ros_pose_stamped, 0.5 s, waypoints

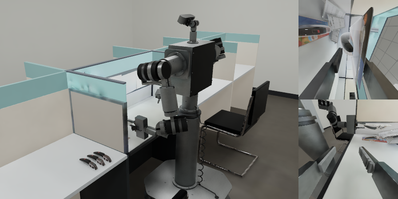R 311 -127 172, -30 91 -29, 95 30 -5, 44. L 326 249 130, 100 -7 -1, 1 8 100, 24. Camera -761 1504 906, 55 -76 -34, -81 -59 0
right_pose: {position: {x: 0.3112, y: -0.1272, z: 0.1717}, orientation: {x: -0.487, y: -0.640, z: -0.335, w: 0.491}}
right_gripper: {position: 0.0436}
left_pose: {position: {x: 0.3257, y: 0.2486, z: 0.1298}, orientation: {x: 0.499, y: 0.504, z: 0.459, w: 0.534}}
left_gripper: {position: 0.0238}

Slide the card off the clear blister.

right_pose: {position: {x: 0.3112, y: -0.1271, z: 0.1718}, orientation: {x: -0.487, y: -0.642, z: -0.335, w: 0.489}}
right_gripper: {position: 0.0439}
left_pose: {position: {x: 0.3101, y: 0.1178, z: 0.1752}, orientation: {x: 0.541, y: 0.296, z: 0.303, w: 0.726}}
left_gripper: {position: 0.0230}
